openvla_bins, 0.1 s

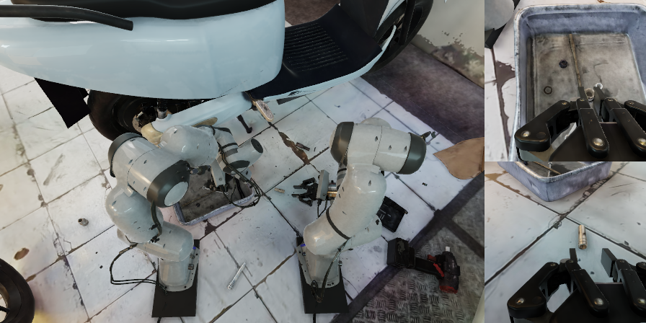R 254 143 1234, -81 5 59, 28 -85 45, 41. L -140 115 1197, -58 51 63, -32 -86 40, 17. Camera 1208, -1 -47 -88

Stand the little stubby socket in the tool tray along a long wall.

128 128 128 128 128 128 116 118 126 133 128 131 137 2
